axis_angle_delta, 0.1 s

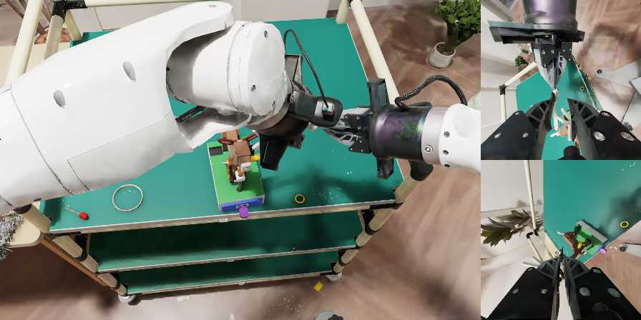R 523 -164 257, 54 64 -54, -57 -19 -80, 7. L 500 -114 291, 30 -46 -84, -83 30 -46, 23. Camera 179 6 746, 51 -5 -86, -9 -100 1

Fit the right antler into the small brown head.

right position: 0.0 -0.1 -0.3; rotation: -0.11 -0.52 0.85 4.9; gripper: 0.0
left position: 0.0 0.0 0.0; rotation: 0.45 0.15 -0.88 0.1; gripper: 2.4
